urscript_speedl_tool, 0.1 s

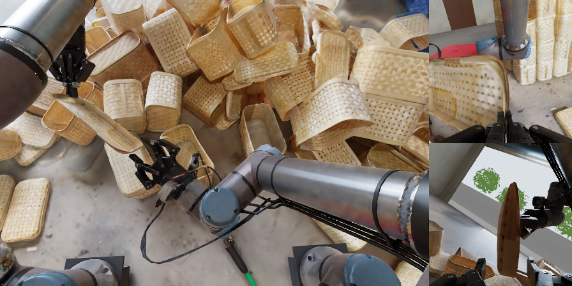R -191 583 251, -77 -6 64, 57 -52 64, 55. L -374 521 384, 1 48 -88, -99 12 6, 4. Camera 956, 2 91 42, 100 -2 0

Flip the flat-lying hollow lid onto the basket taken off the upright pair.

speedl(in_tool([0.000, 0.000, 0.000, 0.00, 0.00, 0.00]), a=5) # right
rq_move(108) # right
speedl(in_tool([0.000, 0.000, 0.000, 0.00, 0.00, 0.00]), a=5) # left
rq_move(255) # left
